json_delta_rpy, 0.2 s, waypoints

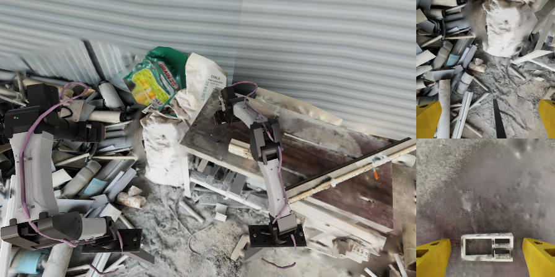R 560 -155 13, 41 9 -91, 20 -98 0, 69. L 272 354 308, 48 1 -88, -1 -100 -2, 94. Camera -162 -33 905, 56 -3 -83, -3 -100 1

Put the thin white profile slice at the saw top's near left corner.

{"right": {"grip": 0.28}}
